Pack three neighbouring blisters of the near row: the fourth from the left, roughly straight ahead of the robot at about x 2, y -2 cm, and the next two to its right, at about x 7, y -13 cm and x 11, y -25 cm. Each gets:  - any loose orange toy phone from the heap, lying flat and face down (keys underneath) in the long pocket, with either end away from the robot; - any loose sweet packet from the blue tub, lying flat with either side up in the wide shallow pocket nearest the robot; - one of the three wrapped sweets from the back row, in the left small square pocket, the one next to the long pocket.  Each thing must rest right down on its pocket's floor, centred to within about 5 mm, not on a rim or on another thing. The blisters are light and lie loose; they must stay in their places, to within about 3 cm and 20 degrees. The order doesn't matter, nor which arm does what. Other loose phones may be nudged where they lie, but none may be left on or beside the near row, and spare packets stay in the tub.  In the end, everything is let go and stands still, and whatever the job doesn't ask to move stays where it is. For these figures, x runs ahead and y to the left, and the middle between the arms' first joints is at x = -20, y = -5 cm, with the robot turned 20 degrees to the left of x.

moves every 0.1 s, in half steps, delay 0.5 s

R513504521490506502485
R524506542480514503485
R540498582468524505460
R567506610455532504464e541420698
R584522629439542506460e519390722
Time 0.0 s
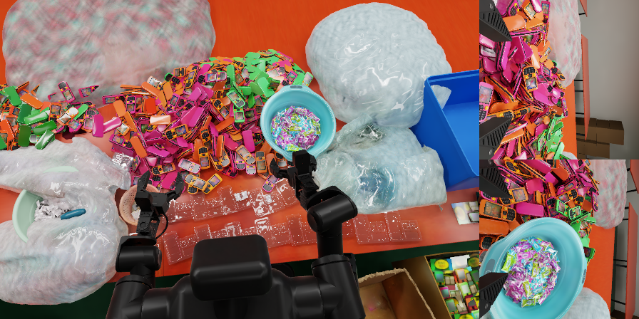C566 R540761373483559579598501521108e567752258 L425761363506526596600501493108e421753215

R593530643429550508464e508356730
R578558621428550509472e504350697
R562584592431546509483e502342664
R545582557445536506493e499366617
R533566532460526501500e497390582
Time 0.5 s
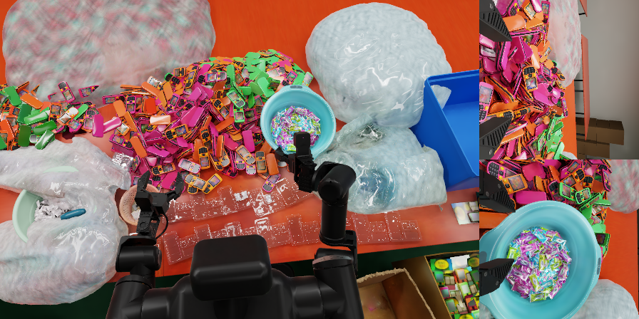C566 R547767386493576564600506504063e567744281 L425761363506526596600501493108e421753215

R519526515483512498500
R507500504
hold
hold
hold
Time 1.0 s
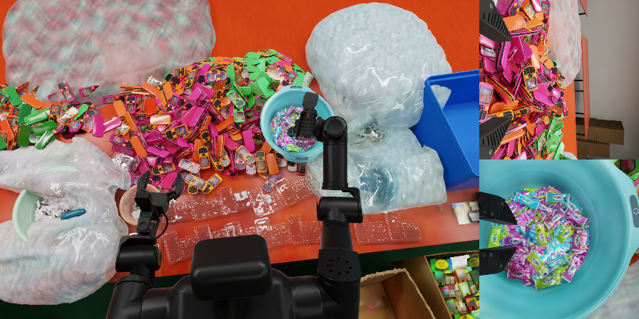C566 R558783404501596527596507472036e568722310 L425761363506526596600501493108e421753215

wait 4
R499512499505502489500
R496522496511502477500
R487538493508500483495
R491542497504500490495
R500536503
R497530503
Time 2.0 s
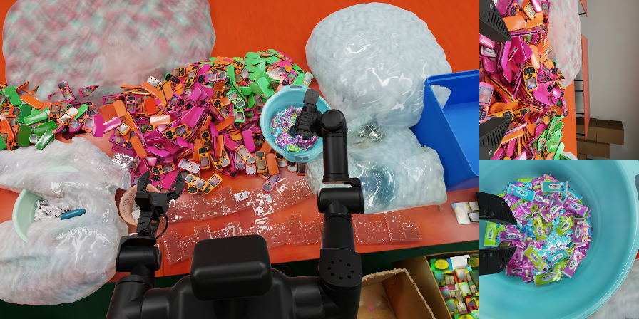C566 R560783405506596527595502470036e567718313 L425761363506526596600501493108e421753215

R500522503
R502514504
R502508504
R501506501
R503504500501500499469
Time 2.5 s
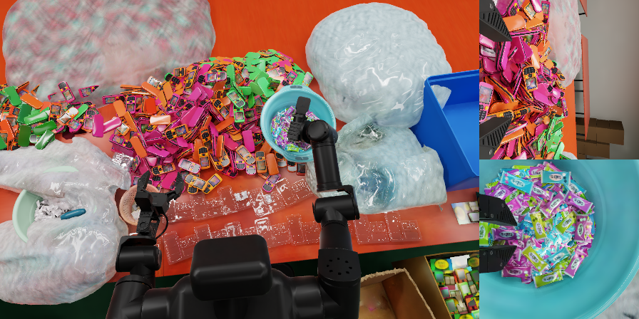C566 R559792405515594531595495469031e566724309 L425761363506526596600501493108e421753215

R503504500500500500469e510498498
R500506497500498500478e508496500
R500506497499498499482
R500506497499500499482
R500506497499500499482
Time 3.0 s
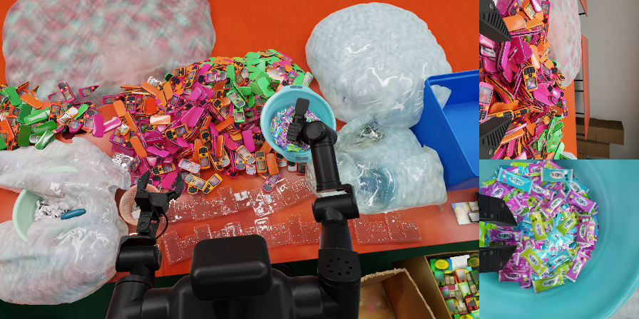C566 R559793406515594531595495469022e566724310 L425761363506526596600501493108e421753215

R500506497
R500506497
R500506497
R500506497
R500506497
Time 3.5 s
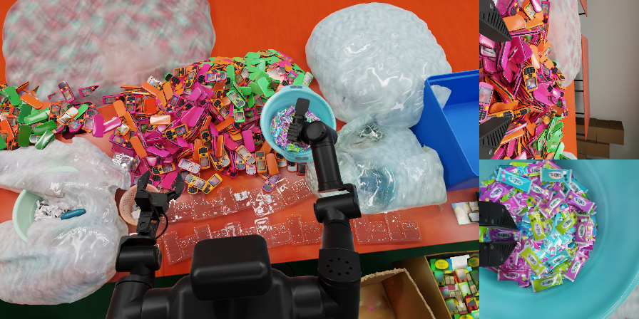C566 R559793406515594532595495470019e567723310 L425761363506526596600501493108e421753215

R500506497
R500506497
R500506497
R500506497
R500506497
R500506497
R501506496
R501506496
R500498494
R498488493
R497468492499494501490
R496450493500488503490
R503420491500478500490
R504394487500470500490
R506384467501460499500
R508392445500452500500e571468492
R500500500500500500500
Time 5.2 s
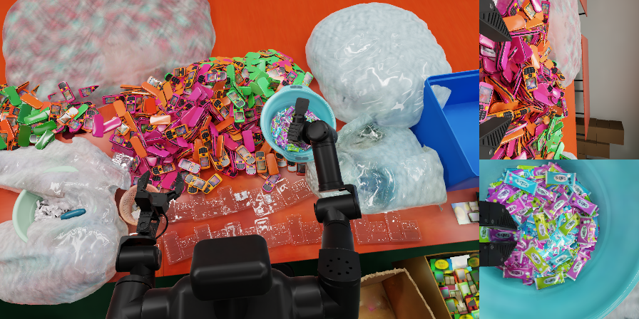C566 R559789403514594530596494474010e569723309 L425761363506526596600501493108e421753215

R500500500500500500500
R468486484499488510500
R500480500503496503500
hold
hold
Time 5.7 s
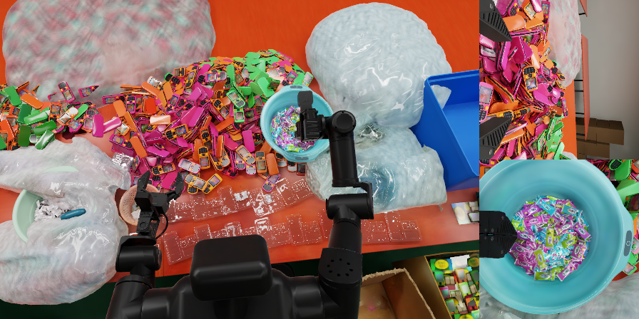C566 R562769397509594532600492497000e575719310 L425761363506526596600501493108e421753215

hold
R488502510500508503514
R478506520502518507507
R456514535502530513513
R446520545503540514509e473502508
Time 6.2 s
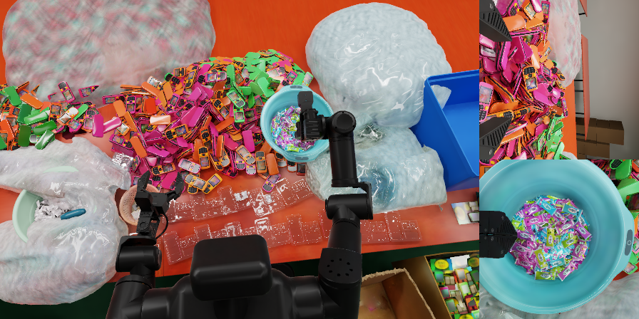C566 R558768395503595532600496502000e573720310 L425761363506526596600501493108e421753215

R432524551503546517519e464500512
R436528556502550516515
R439538550502542516517
R447544544503534514511
R474542525500518508507
R486536509
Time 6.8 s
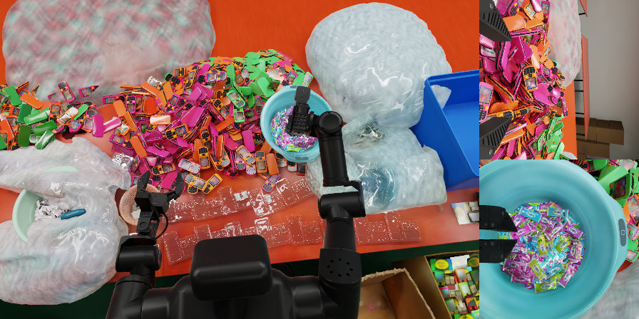C566 R549772405504594533596506471016e567720312 L425761363506526596600501493108e421753215

R500516506
R497504503
R497496503
R496498502
R496498502
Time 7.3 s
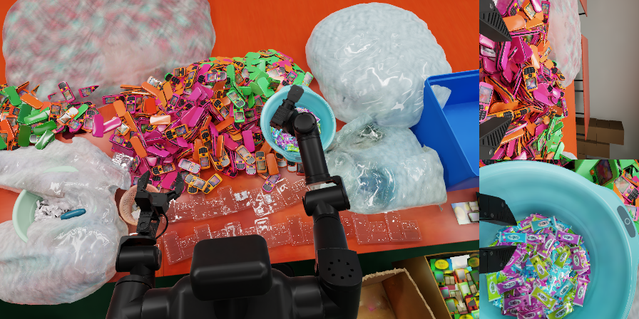C566 R539782414503595532585514449033e558719315 L425761363506526596600501493108e421753215

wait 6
R500522503
R500546506500500503500
R501546501
R503532503
R499518504
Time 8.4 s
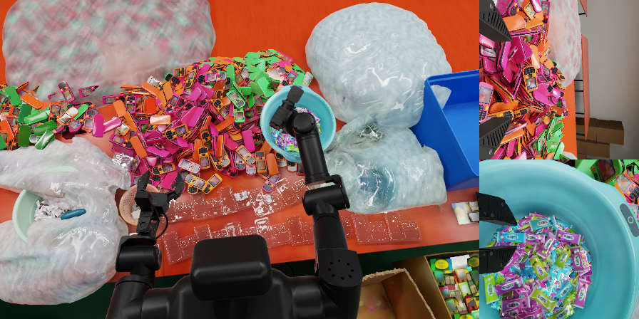C566 R539783414503595532585514449033e557718315 L425761363506526596600501493108e421753215

R500514503
R500510503
R500506500
R500504500500500500467
R500502500500500500467
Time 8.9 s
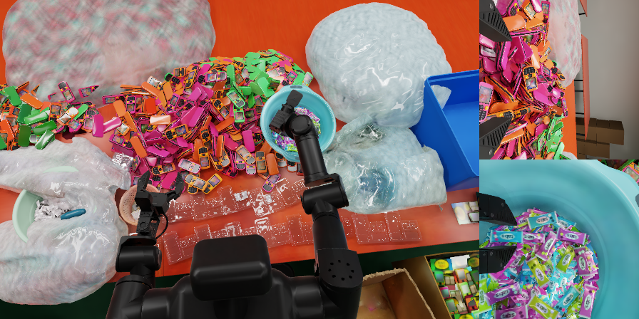C566 R539791415502595533584516449033e556717316 L425761363506526596600501493108e421753215

R501502499500500500476e511500500
R501502499500500500481e511500500
R506504497500500497481
R504504498499500499481
R506504497
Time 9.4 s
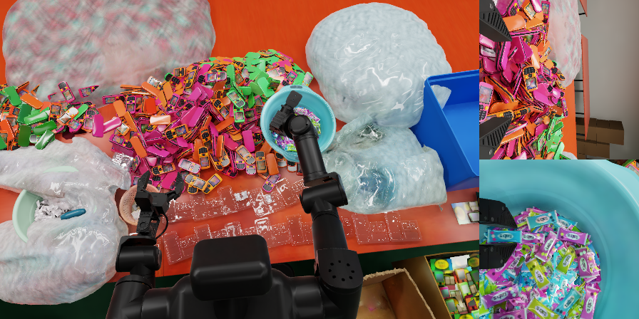C566 R539793416502594533584516449022e556717316 L425761363506526596600501493108e421753215

R504504498
R503504497
R503504497
R503504497
R503504497
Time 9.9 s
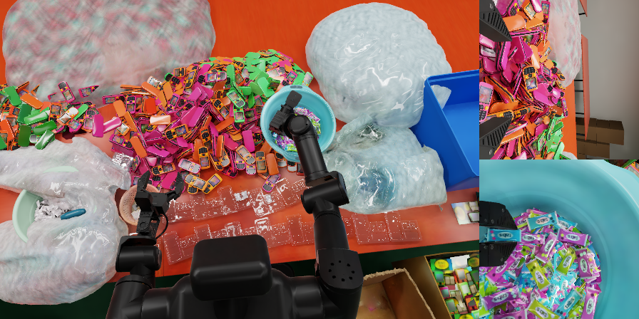C566 R538793416502594533584516449020e556716316 L425761363506526596600501493108e421753215

R503502497
R503502497
R503504497
R504494496
R503486494
R505466489501492499490
R507452481501486499490
R513422471501474499490
R515400461503466497490
R525394444506456497490
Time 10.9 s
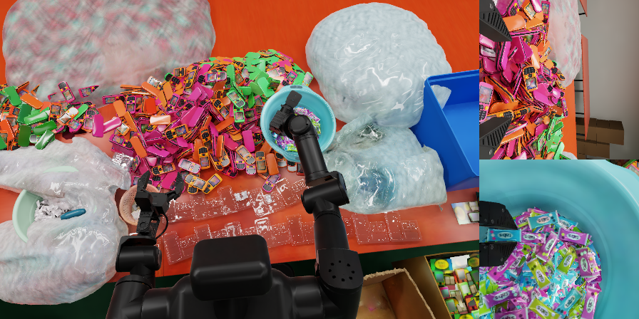C566 R538791415502595532584516449020e558717316 L425761363506526596600501493108e421753215

R526404423504446496490
R540444400505442494490
R539476386505440494490e616498442
R547504371503438491490e627486430
R550508366503436489490
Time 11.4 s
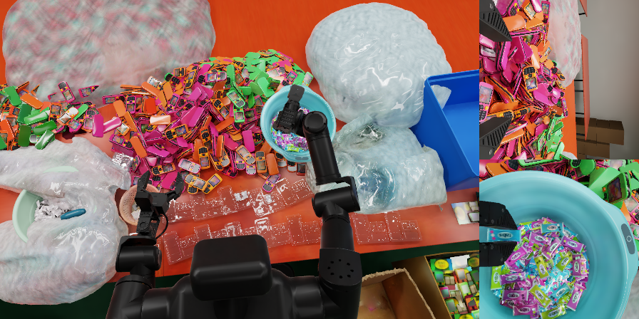C566 R539774407496595532594515470020e567719312 L425761363506526596600501493108e421753215

R542514366501438490490
R536516369503438491490
R539530366505434489490e610428398
R534546348505424489490e611410374
R532562327503412489490e616350357
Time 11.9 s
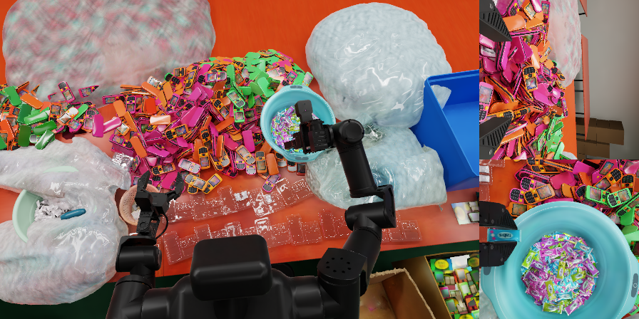C566 R548763375480594529595511531019e593717298 L425761363506526596600501493108e421753215

R533564328504410487490e604270375
R515556330500410486490e571256413
R522570306493404485490e525240450
R511558345488430489490e497318489
R526566351488436489490e482374502
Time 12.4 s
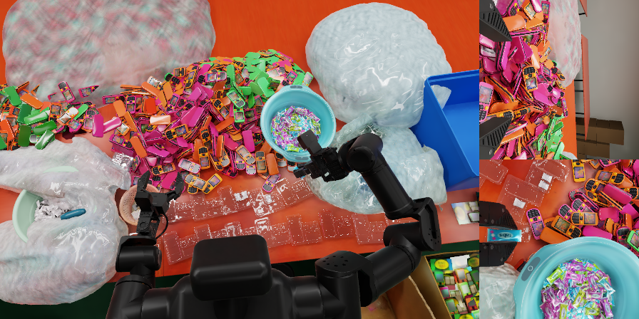C566 R553769354473593524578506562020e612701282 L425761363506526596600501493108e421753215

R545570371495438490490
R556576371495440490490
R552578390496450493490
R544580407497458494490
R525566447497478497490
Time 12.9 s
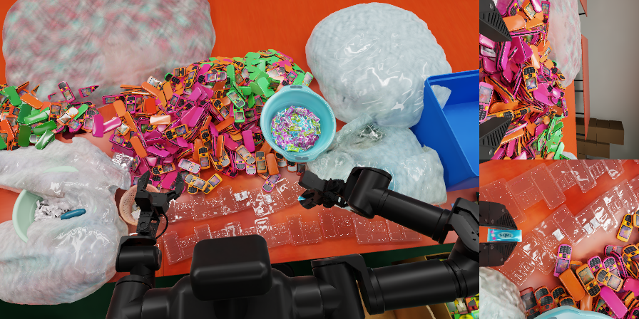C566 R557780327470595511530499595020e621667269 L425761363506526596600501493108e421753215

R508552477
R503526497
R501508499
hold
hold
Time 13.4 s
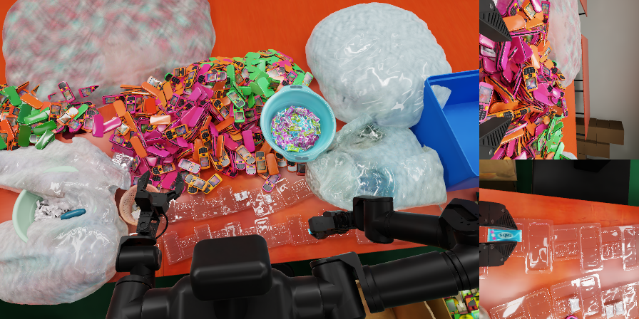C566 R567798303473596498488499599020e620661270 L425761363506526596600501493108e421753215

R501512501
R501524501
R499530499
R497532500
R497526500
R500518500
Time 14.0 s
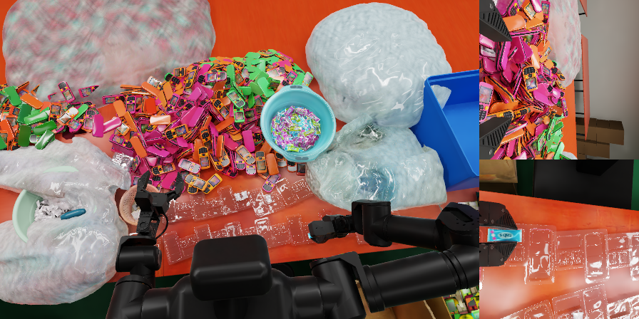C566 R567802303473596498488499599020e621668270 L425761363506526596600501493108e421753215

R501510501499500499514
R503508500
R501504501500500500506
hold
hold
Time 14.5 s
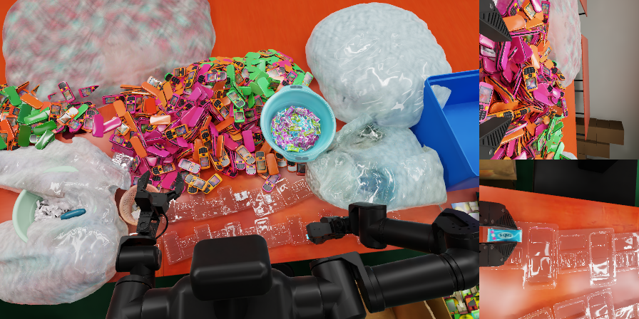C566 R566808303473596498488499599020e622674269 L425761363506526596600501493108e421753215

hold
hold
hold
hold
hold
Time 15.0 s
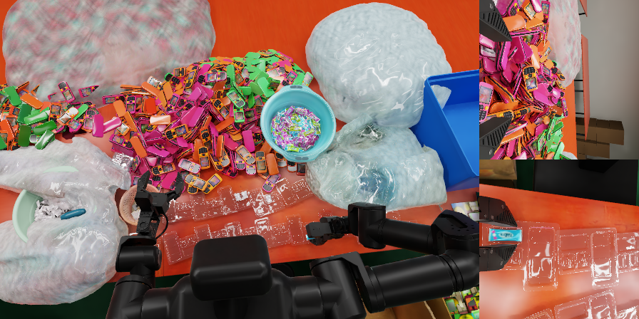C566 R567810303473596497488500599028e622676269 L425761363506526596600501493108e421753215

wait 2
R500490500
R500482500
R497460503
R496446504
R483424533503518500500
R471410560503534500500
R456406590507546501500
R449412606507554501500
R454416616506556503500
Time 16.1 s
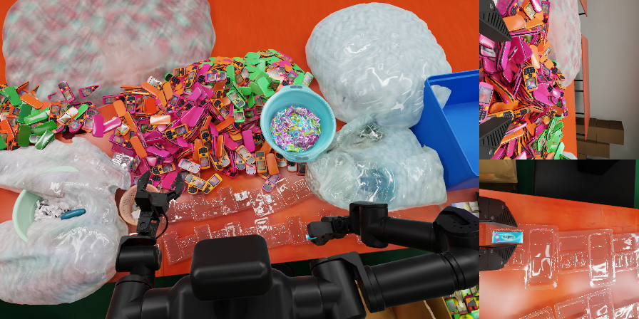C566 R567803302473596496489501599028e622670270 L425761363506526596600501493108e421753215

R462416624507558504500
R485420632507560504505
R497424637509560505505
R501428644507566507505e441668582
R494428652509564508500e435578606
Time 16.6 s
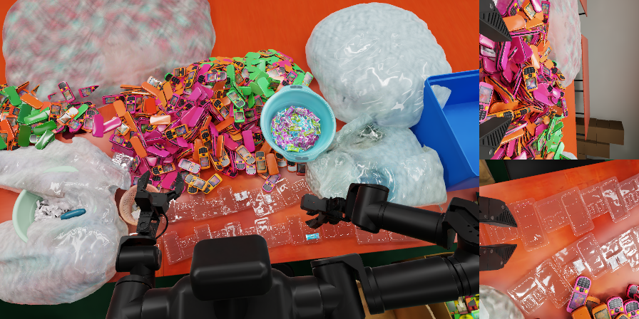C566 R560785318475597506529501596028e620666270 L425761363506526596600501493108e421753215

R497442660506566505500e439518613
R497456666503572503500e437494614
R493472670501574501500e428492611
R492484663501572501500e418496604
R485510640501564501500
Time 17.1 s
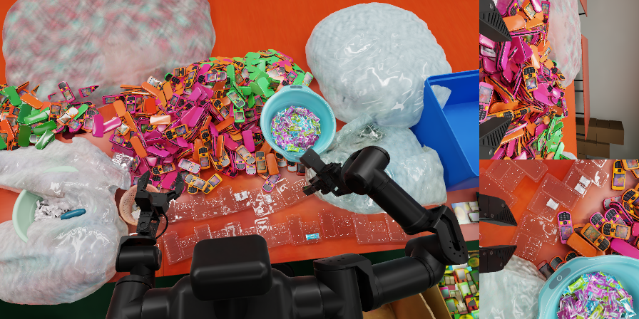C566 R561771347482596521573499568032e616701277 L425761363506526596600501493108e421753215

R484530625501562501500
R485564582500550503500
R489588547500538503500
R496580518499526501500
R493556507499514501500
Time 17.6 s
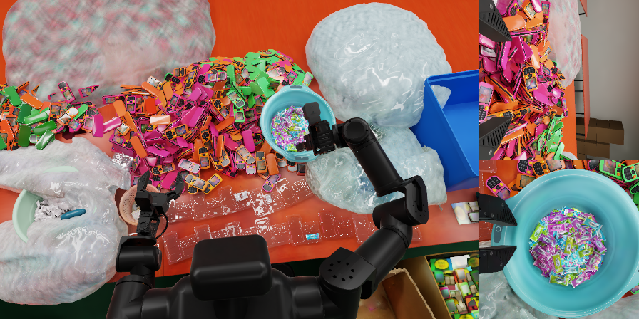C566 R560766388498595531600500508033e599705301 L425761363506526596600501493108e421753215

R497522506500506500500
R497506500
hold
hold
hold
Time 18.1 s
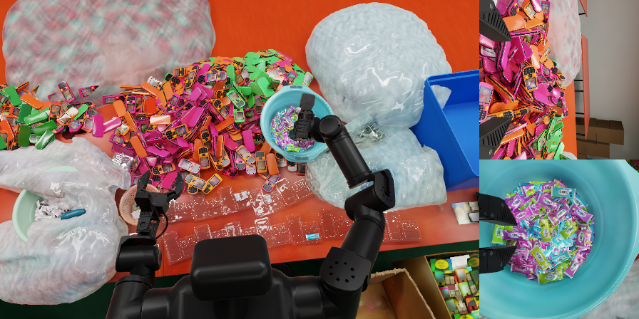C566 R558783401506595530597501477033e585710309 L425761363506526596600501493108e421753215

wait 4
R500518508503500500500
R502536516507500498500
R504542507
R503536500
R501524501
R501518501
R501512501
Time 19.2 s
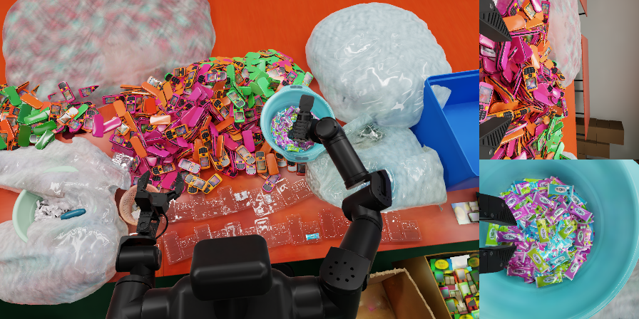C566 R558785403507594532597501476033e584712310 L425761363506526596600501493108e421753215

R501508501
R500504500500500500468
R500502500500500500468
R500500500500500500477
R500500500500500500481
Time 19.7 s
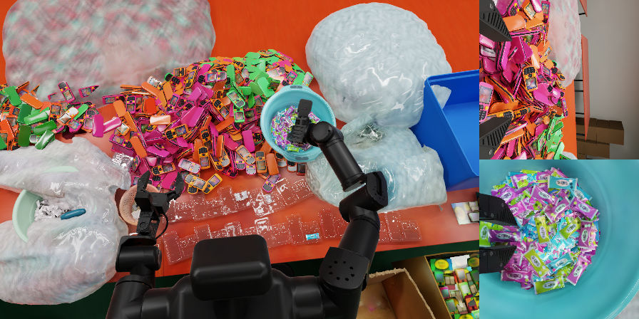C566 R558792404508594533597501476033e582713309 L425761363506526596600501493108e421753215

R500500500500500500481
R500500500500500500481
R501492499
R500482497
R501466496500494500490
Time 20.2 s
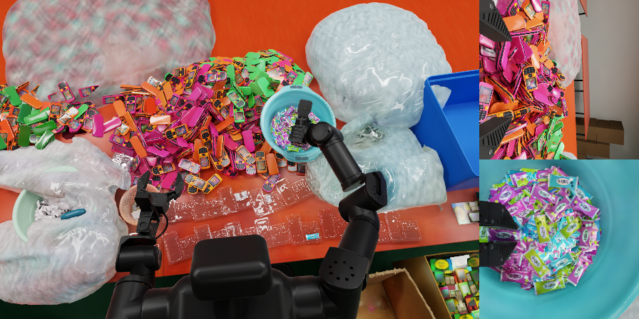C566 R558793404508594533597501476020e583713309 L425761363506526596600501493108e421753215

R501452493500488500490
R503420489500478500490
R500396483501470499490
R496388463504460498490
R488396439503450500490
R486438410503444500490
R479470392503442500490
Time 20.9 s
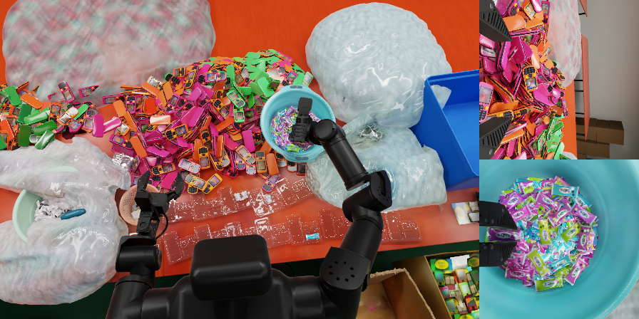C566 R557783400504595531599501485020e587710308 L425761363506526596600501493108e421753215

R481498375500442497490
R478502375501442499490
R478514375501442499490
R478526375500442497490
R478544378500442497490e552466431
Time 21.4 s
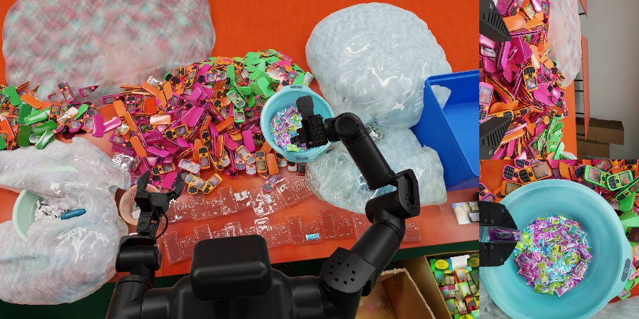C566 R552764382489594532595501531020e600703301 L425761363506526596600501493108e421753215

R480556382500440497490e550450429
R484568377498440496490
R481570375497442497490
R482572373497442497490
R482572373496442496490
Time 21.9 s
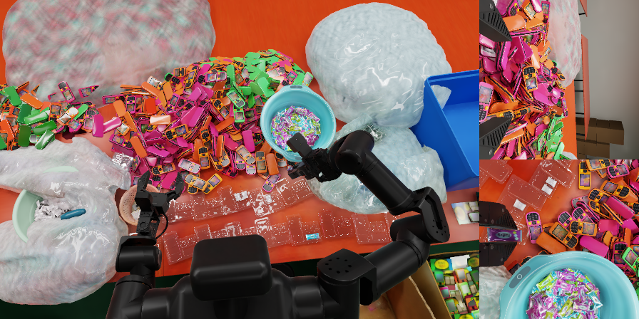C566 R545768352473593523567500575020e613699285 L425761363506526596600501493108e421753215

R482574370494442497490
R480572373494444500490
R487576391494454497490
R489576410496462499490
R493562449494480500490
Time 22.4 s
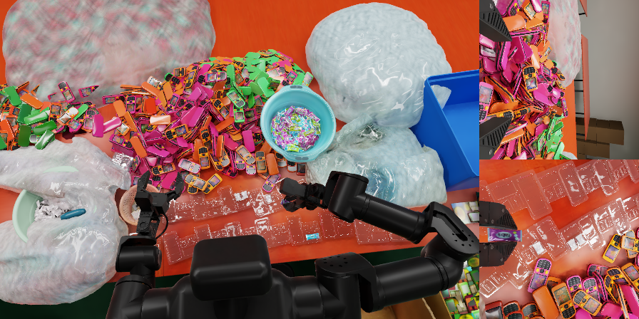C566 R539784324467594509518497598019e621691272 L425761363506526596600501493108e421753215

R502550477496496499490
R503526497
R503510494
hold
hold
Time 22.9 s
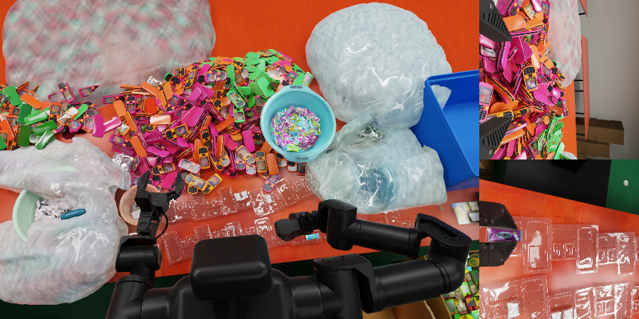C566 R535801302467594494480499598019e621694269 L425761363506526596600501493108e421753215

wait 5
R504514498
R508528497499498499490
R504528496
R500520497
R497510497499500501514
R497506497
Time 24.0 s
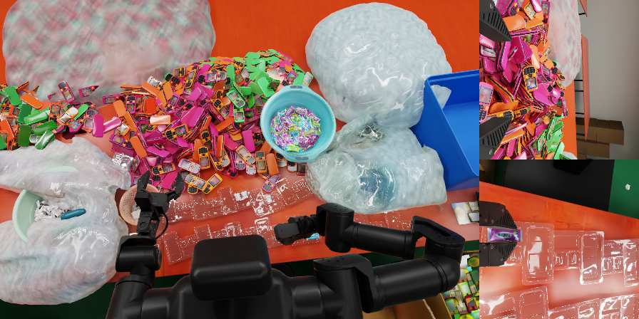C566 R535805302467594495480498598019e620697269 L425761363506526596600501493108e421753215

R499504499499500501506
R499502499
hold
hold
hold
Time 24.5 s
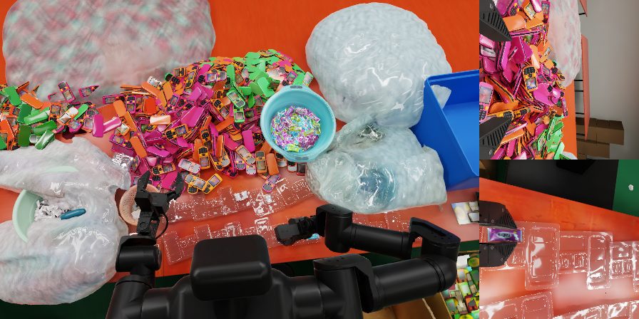C566 R536809302467594494480500598027e620699269 L425761363506526596600501493108e421753215

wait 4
R499490499
R499482499
R500462503
R500448506
R500430535504512501500
R500416564504526504500
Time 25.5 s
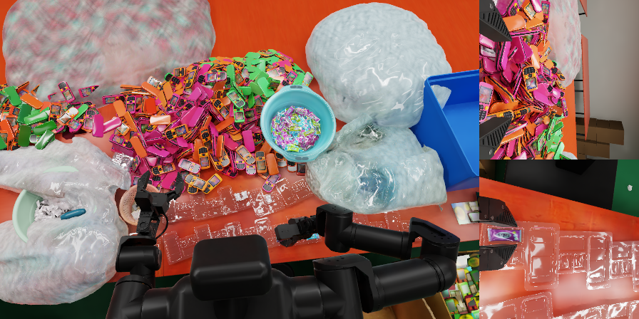C566 R536809301467594493480500598028e620698269 L425761363506526596600501493108e421753215

R501416603507540507500
R503424622507550507500
R505428629507552507500
R501426630509552508500
R501426630509552508504
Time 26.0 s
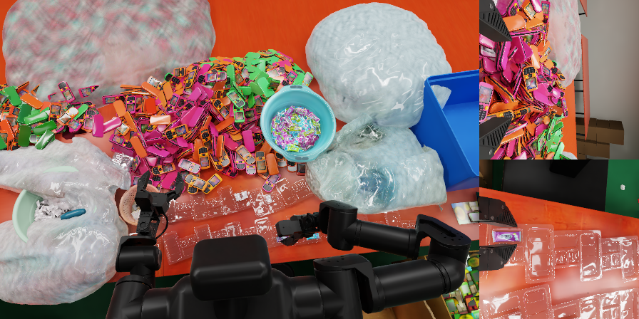C566 R536796305465593495490502599028e621693269 L425761363506526596600501493108e421753215

R501426627509552508500
R501424627507554510505
R501424627507554510500
R501434633507554510500e456564558
R498446633505554510500e447564565
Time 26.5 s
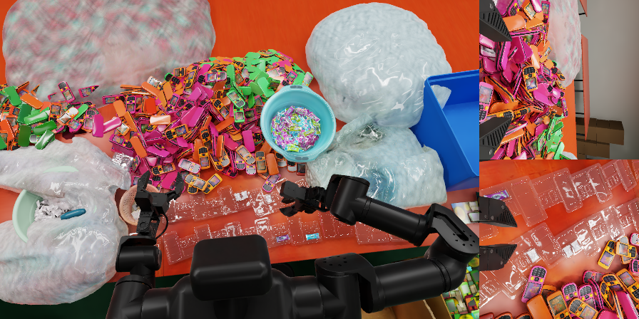C566 R537779333461591515537501593028e620691274 L425761363506526596600501493108e421753215

R498466633503554511500
R501480636505552510500
R501490633503552511500
R499494632503554511500
R499498632503554511500
